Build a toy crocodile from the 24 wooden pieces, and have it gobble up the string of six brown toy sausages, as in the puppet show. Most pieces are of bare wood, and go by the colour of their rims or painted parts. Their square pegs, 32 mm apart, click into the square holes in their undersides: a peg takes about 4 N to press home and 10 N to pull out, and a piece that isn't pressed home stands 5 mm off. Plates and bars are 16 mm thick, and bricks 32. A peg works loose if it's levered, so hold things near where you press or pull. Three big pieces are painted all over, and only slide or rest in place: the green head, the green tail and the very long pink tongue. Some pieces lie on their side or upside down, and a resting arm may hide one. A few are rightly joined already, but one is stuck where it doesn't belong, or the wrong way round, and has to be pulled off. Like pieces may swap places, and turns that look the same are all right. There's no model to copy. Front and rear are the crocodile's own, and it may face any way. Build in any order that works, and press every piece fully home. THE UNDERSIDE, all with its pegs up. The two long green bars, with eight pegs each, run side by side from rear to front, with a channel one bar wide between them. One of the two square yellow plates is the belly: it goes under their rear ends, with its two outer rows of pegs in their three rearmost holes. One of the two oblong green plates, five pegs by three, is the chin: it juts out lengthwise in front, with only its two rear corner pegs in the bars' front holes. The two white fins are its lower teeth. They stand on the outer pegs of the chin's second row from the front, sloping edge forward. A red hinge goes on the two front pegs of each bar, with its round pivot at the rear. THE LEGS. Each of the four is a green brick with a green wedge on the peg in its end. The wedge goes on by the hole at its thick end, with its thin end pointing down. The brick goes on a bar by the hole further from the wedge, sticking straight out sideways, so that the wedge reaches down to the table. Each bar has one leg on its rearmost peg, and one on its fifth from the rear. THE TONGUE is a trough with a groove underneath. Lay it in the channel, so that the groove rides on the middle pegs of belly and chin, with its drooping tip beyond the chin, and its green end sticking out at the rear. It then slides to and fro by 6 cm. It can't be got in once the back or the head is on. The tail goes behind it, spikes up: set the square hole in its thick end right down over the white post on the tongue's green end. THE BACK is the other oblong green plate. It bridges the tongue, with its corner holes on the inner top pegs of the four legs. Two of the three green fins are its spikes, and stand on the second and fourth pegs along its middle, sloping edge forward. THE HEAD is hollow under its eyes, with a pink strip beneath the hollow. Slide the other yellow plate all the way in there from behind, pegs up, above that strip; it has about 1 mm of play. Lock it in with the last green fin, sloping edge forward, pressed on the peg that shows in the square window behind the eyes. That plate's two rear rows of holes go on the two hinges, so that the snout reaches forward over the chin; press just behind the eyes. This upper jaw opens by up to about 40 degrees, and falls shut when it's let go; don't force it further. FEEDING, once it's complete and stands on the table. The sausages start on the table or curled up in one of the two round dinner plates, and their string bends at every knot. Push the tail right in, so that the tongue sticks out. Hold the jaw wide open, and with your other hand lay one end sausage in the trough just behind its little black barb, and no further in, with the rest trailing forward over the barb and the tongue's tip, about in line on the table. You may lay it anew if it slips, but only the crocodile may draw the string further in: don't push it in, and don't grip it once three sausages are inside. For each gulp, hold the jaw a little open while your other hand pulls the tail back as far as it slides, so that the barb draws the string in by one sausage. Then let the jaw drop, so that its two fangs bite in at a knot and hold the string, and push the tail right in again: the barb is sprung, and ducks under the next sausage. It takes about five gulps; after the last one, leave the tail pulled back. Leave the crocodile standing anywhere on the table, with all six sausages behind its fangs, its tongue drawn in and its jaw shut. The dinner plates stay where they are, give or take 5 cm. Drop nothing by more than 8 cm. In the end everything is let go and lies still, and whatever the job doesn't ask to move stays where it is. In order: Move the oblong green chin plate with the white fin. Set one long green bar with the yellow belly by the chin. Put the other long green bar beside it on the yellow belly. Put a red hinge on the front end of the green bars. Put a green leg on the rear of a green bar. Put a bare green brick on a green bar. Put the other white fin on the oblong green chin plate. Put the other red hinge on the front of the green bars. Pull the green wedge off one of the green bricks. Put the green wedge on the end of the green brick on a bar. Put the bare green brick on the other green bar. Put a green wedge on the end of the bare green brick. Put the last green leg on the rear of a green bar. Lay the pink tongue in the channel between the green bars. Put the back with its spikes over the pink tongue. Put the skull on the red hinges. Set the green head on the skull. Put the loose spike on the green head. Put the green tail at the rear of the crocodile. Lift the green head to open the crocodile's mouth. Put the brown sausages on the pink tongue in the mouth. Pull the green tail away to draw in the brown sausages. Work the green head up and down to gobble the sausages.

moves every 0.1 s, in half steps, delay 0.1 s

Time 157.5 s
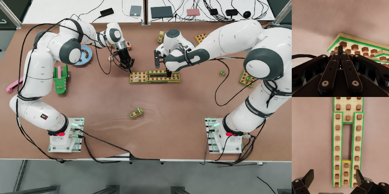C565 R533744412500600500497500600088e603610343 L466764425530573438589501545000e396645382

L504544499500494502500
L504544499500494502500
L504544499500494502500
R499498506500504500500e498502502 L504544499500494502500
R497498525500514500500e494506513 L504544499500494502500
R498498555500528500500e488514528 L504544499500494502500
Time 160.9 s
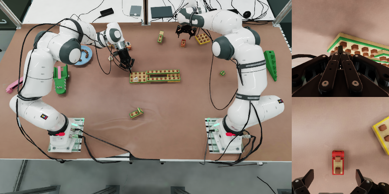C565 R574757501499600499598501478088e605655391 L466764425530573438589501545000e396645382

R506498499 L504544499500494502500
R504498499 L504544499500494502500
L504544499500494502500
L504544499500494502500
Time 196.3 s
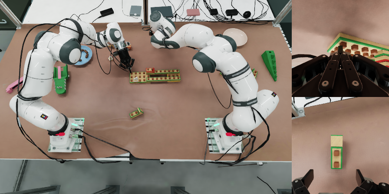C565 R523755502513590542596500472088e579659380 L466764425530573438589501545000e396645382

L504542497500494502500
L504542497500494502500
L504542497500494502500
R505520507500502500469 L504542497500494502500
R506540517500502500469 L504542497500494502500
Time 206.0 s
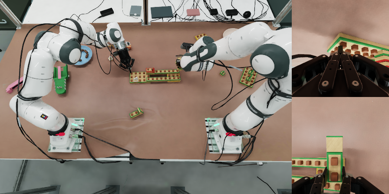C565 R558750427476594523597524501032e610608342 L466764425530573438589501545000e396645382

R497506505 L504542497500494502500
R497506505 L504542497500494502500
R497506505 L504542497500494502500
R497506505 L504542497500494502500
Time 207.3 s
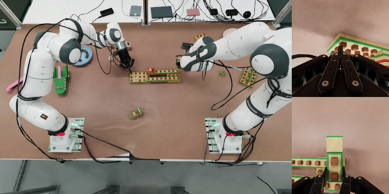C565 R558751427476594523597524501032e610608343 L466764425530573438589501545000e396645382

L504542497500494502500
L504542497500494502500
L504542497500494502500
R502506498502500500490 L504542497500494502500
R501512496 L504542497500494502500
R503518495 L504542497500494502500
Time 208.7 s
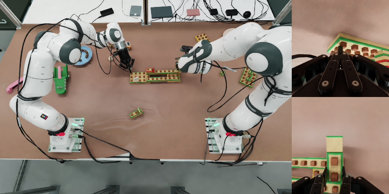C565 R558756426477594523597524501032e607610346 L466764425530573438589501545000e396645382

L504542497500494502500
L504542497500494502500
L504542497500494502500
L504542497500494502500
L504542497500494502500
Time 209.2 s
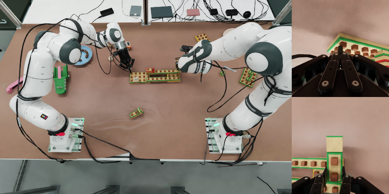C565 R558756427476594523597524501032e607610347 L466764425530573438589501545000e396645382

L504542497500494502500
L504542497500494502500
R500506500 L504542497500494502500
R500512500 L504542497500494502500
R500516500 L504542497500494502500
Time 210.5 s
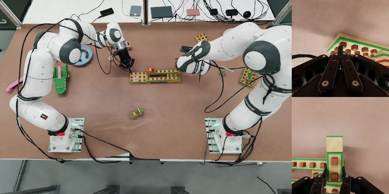C565 R558758428476594524597525501032e607611349 L466764425531573439589501545000e396645382

R482512513 L504542497500494502500
R482514513 L504542497500494502500
R479512511 L504542497500494502500
R481512509 L504542497500494502500
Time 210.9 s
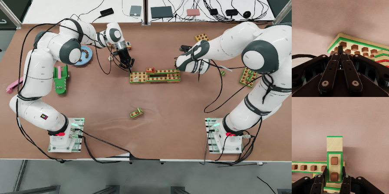C565 R557758429476594525597525501032e606612350 L466764425531573439589501545000e396645382

R481510507 L504542497500494502500
R480510503491496491490 L504542497500494502500
R480510503484494484490 L504542497500494502500
R482510501479496477490 L504542497500494502500
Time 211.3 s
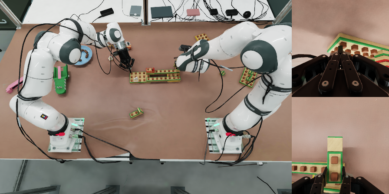C565 R557758430478595522597522502032e605612350 L466764425531573439589501546000e396645382

R484510498476498475490 L504542497500494502500
R483510496476498473490 L504542497500494502500
R485510494476498473490 L504542497500494502500
R487510494476500471490 L504542497500494502500
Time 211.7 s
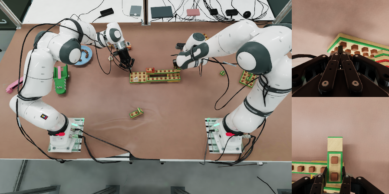C565 R556758431487599510599513502032e602613350 L466764425531573439589501546000e396645382

R489510492475500469490 L504542497500494502500
R489510493482500476490 L504542497500494502500
R491510493491502481490 L504542497500494502500
R491510493496502486490 L504542497500494502500
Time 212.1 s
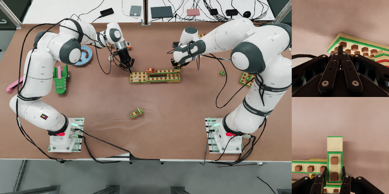C565 R556759430496600500600504503032e600615352 L466764425531573439589501546000e396645382

R491508493501502490490 L504542497500494502500
R491508493501502490490 L504542497500494502500
R491508493501502490490 L504542497500494502500
R491508493501502490490 L504542497500494502500
R491508493501502490490 L504542497500494502500
R497514496501502490490 L504542497500494502500
R504518497503502492490 L504542497500494502500
R505526495501502494490 L504542497500494502500
R509534493 L504542497500494502500
R511540490497502490490 L504542497500494502500
R511544490492502487490 L504542497500494502500
R512550488496502484490 L504542497500494502500
R514554486497502480490 L504542497500494502500
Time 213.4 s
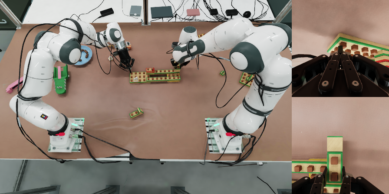C565 R556759430497600499600503503032e599615352 L466764425531573439589501546000e396645382

R516558484502502484490 L504542497500494502500
R518562481504502487490 L504542497500494502500
R518562483501500490490 L504542497500494502500
R518562483499502494490 L504542497500494502500
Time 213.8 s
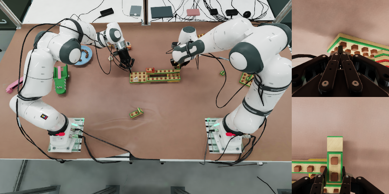C565 R556759430497600499600503503032e599615352 L466764425531573439589501546000e396645382

R518560483497502490490 L504542497500494502500
R518560483498502488490 L504542497500494502500
R509538493501502492490 L504542497500494502500
R502514502503502493490 L504542497500494502500
R502512502503502493514 L504542497500494502500
R502510502503502493512 L504542497500494502500
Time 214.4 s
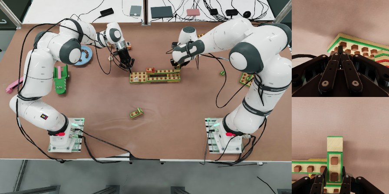C565 R556759430497600499600503503032e599615352 L466764425531573439589501546000e396645382

R502500502503502493512 L504542497500494502500
R502488500503502493507 L504542497500494502500
R504468499503502493500 L504542497500494502500
R508450499501502494500 L504542497500494502500
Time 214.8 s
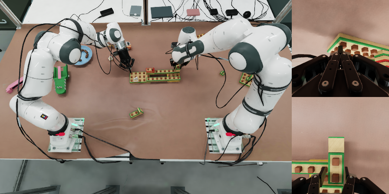C565 R554759431497600500600503503044e599615352 L466764425531573439589501546000e396645382

R512422496501502494540 L504542497500494502500
R517398494499504492540 L504542497500494502500
R517372494499504492540 L504542497500494502500
R521360493499504492530 L504542497500494502500
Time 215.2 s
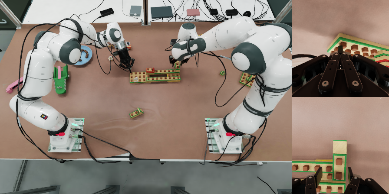C565 R552749433496600500600504504070e602613349 L466764425531573439589501546000e396645382

R525394490499504490518 L504542497500494502500
R529434488501506490506 L504542497500494502500
R530470486501506490500 L504542497500494502500
R530492486500504488500 L504542497500494502500
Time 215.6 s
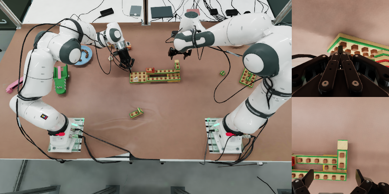C565 R552737434495600500600505504088e606610345 L466764425531573439589501546000e396645382

R530496484498504488500 L504542497500494502500
R530496486498504488500 L504542497500494502500
R525494488501504490500 L504542497500494502500
R517492492501504494500 L504542497500494502500
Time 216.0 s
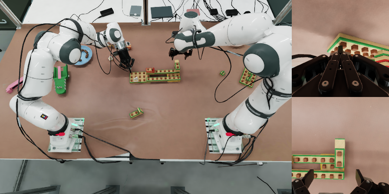C565 R554737433499600499600501503088e607610344 L466764425531573439589501546000e396645382

R509492493 L504542497500494502500
R505492493 L504542497500494502500
R503494495 L504542497500494502500
R502496498 L504542497500494502500
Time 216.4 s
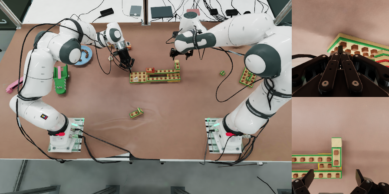C565 R555736432500600500600500501088e607609344 L466764425531573439589501546000e396645382

L504542497500494502500
L504542497500494502500
L504542497500494502500
L504542497500494502500
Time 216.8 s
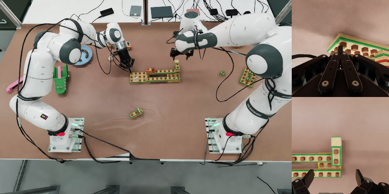C565 R556736431500600500600500501088e608609343 L466764425531573439589501546000e396645382

L504542497500494502500
L504542497500494502500
L504542497500494502500
L504542497500494502500
L504542497500494502500
L504542497500494502500
L504542497500494502500
L504542497500494502500
L504542497500494502500
R498502498500500500460 L504542497500494502500
R497504492500500500460 L504542497500494502500
R497514490500500500460 L504542497500494502500
R496524488500500500460 L504542497500494502500
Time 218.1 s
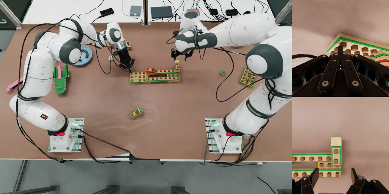C565 R556736431500600499600500501055e608609343 L466764425531573439589501546000e396645382

R497534492500500500460 L504542497500494502500
R496542499502500500460 L504542497500494502500
R494548503502500502470 L504542497500494502500
R493552505502500502485 L504542497500494502500
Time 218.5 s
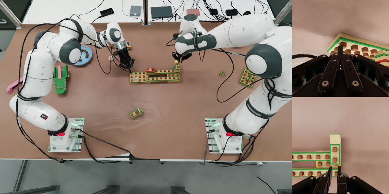C565 R556740429501600499600499502005e607609344 L466764425531573439589501546000e396645382

R491552505502500502495 L504542497500494502500
R491552505 L504542497500494502500
R489550506 L504542497500494502500
R489550506 L504542497500494502500
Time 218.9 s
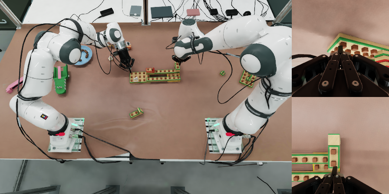C565 R557747429503600500600497502000e604611346 L466764425531573439589501546000e396645382

R489542506 L504542497500494502500
R489536506501502506500 L504542497500494502500
R488530504499502508500 L504542497500494502500
R488526504499502508500 L504542497500494502500
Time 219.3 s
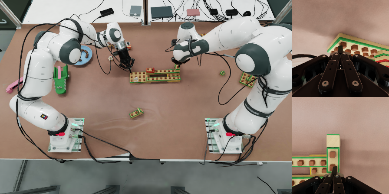C565 R557751429504600500600496503000e602612348 L466764425531573439589501546000e396645382

R490524499499502508500 L504542497500494502500
R493524495499502506500 L504542497500494502500
R495526491497502507500 L504542497500494502500
R496532488497502505500 L504542497500494502500
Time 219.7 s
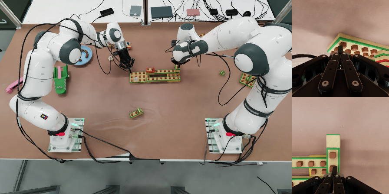C565 R557752429504600500600496502000e601613349 L466764425531573439589501546000e396645382

R498534484497502505500 L504542497500494502500
R498536484 L504542497500494502500
R497538482 L504542497500494502500
R499538482496502503500 L504542497500494502500
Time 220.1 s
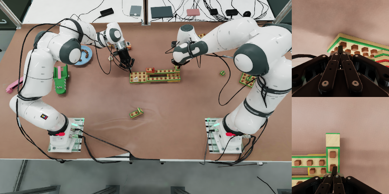C565 R557754428504600500600496503000e601613349 L466764425531573439589501546000e396645382

R499542478494502503500 L504542497500494502500
R500546474494502503500 L504542497500494502500
R501548480494502503500 L504542497500494502500
R500552486494502503500 L504542497500494502500
R501552496494502503500 L504542497500494502500
R501552504494502503500 L504542497500494502500
R495552495494502503500 L504542497500494502500
R490552487494502503500 L504542497500494502500
R500552486 L504542497500494502500
R510552486 L504542497500494502500
R505532491 L504542497500494502500
R499514496497502505500 L504542497500494502500
R494496501499502506500 L504542497500494502500
R489476506499502508500 L504542497500494502500
R487446508501502508500 L504542497500494502500
R487416510501502508500 L504542497500494502500
R490384516499502506540 L504542497500494502500
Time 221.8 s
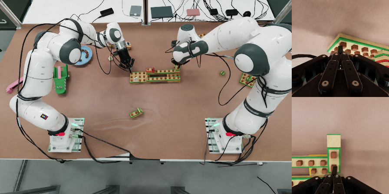C565 R556750429502600500600498502000e603612347 L466764425531573439589501546000e396645382

R497364523499502504540 L504542497500494502500
R503394520499502504540 L504542497500494502500
R506434515500502502540 L504542497500494502500
R509474507500500500540 L504542497500494502500
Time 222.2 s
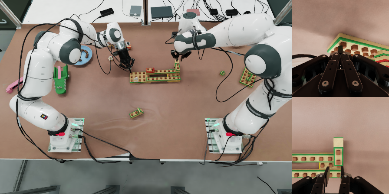C565 R554734432500600500600500502039e607609343 L466764425531573439589501546000e396645382

R508496503500500500540 L504542497500494502500
R506502501498500498537 L504542497500494502500
R506502501498500500524 L504542497500494502500
R504502501500500500512 L504542497500494502500
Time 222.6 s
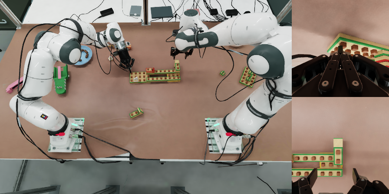C565 R555733432500600500600500502088e609608342 L466764425531573439589501546000e396645382

R503502504 L504542497500494502500
L504542497500494502500
L504542497500494502500
L504542497500494502500
L504542497500494502500
R505502503e500500502 L504542497500494502500
R523504509500502500500e505500503 L504542497500494502500
R553508517498504498500e511500507 L504542497500494502500
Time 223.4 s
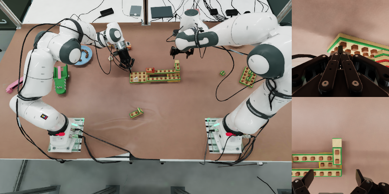C565 R556733432500600500600500501088e609608343 L466764425531573439589501546000e396645382

R589514526498508498500e521498507 L504542497500494502500
R624518531496512499500e529498508 L504542497500494502500
R654520529494514499500e539496507 L504542497500494502500
R679522521494516499500e547494503 L504542497500494502500
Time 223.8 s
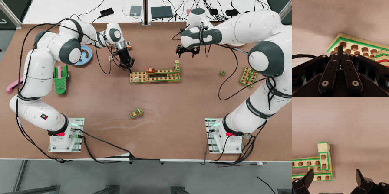C565 R573736437502600498600498494088e612608345 L466764425531573439589501546000e396645382

R697522510494518499500e552492499 L504542497500494502500
R713520494492520501500e557490490 L504542497500494502500
R723518474492522503500e562488481 L504542497500494502500
R728516453492524503500e563486471 L504542497500494502500
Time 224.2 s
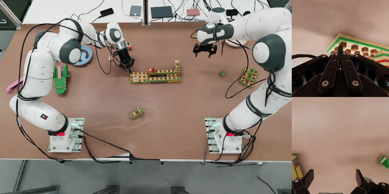C565 R607742439503600492598496482088e619608347 L466764425531573439589501546000e396645382

R729516431494526503500e563486463 L504542497500494502500
R722514410494526503500e558484455 L504542497500494502500
R711514389495528505500e553484448 L504542497500494502500
R698514373495528507500e547484445 L504542497500494502500
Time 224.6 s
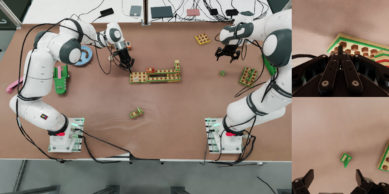C565 R645746428501599485594494467088e629607345 L466764425531573439589501546000e396645382

R680514361497526507500e540486442 L504542497500494502500
R664514349497526507500e534486439 L504542497500494502500
R644512344499526506500e525486438 L504542497500494502500
R619510342499526508500e518488439 L504542497500494502500
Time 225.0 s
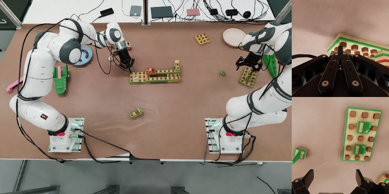C565 R674750405495598480588495453088e636606340 L466764425531573439589501546000e396645382

R597510345501524508500e510488440 L504542497500494502500
R578508350501522508500e502488441 L504542497500494502500
R559506360503520506500e496488446 L504542497500494502500
R543502375503516504500e489490451 L504542497500494502500
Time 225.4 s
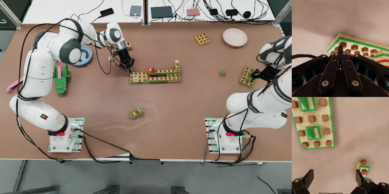C565 R690754381487597478581498441088e640606334 L466764425531573439589501546000e396645382

R528500395505514503500e484490456 L504542497500494502500
R516496415504512501500e481490462 L504542497500494502500
R509494436504508499500e479492469 L504542497500494502500
R502492459e478492475 L504542497500494502500
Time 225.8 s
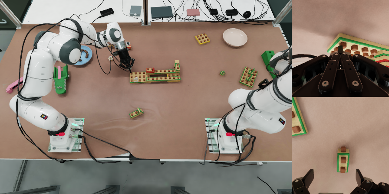C565 R695755365482596478575499434088e641605330 L466764425531573439589501546000e396645382

R497492482e479494481 L504542497500494502500
R495490497506498497500 L504542497500494502500
R494490501506496497500 L504542497500494502500
R496490503506498497500 L504542497500494502500
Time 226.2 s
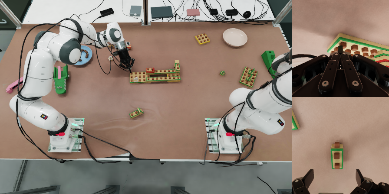C565 R695756363481596478574500433088e640605329 L466764425531573439589501546000e396645382

R496490501506498497500 L504542497500494502500
R496490501506498497500 L504542497500494502500
R496490501 L504542497500494502500
R496492501 L504542497500494502500
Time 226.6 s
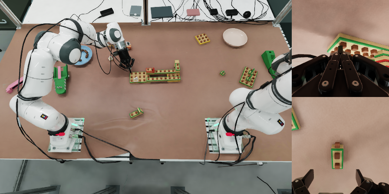C565 R695755363482596480575500434088e639605328 L466764425531573439589501546000e396645382

R496494501 L504542497500494502500
L504542497500494502500
L504542497500494502500
R501504504 L504542497500494502500
